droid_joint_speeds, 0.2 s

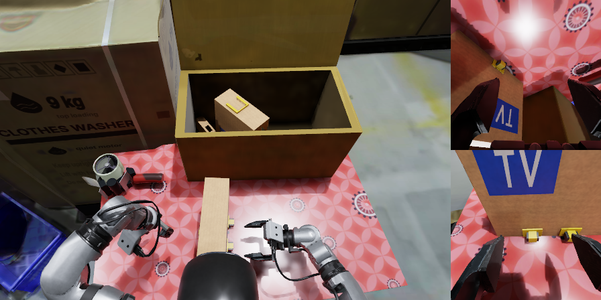R joints -22 -49 29 4 35 -8 63, 225 -62 77, 3 95 -32, 100 -3 -1, 79. L joints -112 88 -90 -14 78 -76 6, 256 188 144, 21 -16 -96, 62 78 0, 79. Camera 3 0 899, 55 1 -83, 0 -100 0

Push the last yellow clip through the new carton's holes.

[0.01, -0.01, 0.00, 0.00, 0.00, -0.01, 0.01, 0.00, -0.39, 0.00, -0.48, -0.03, -0.02, 0.17, 0.04, 0.00]
